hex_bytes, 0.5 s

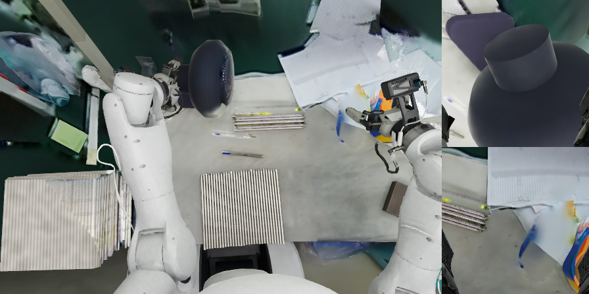R 367 677 232, -27 60 75, 95 2 32, 121. L -134 753 313, 20 84 51, 29 -54 79, 121. Camera 904, 0 99 17, 100 0 0

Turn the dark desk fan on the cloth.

8008008008008008000007B985786185E6F24EF000
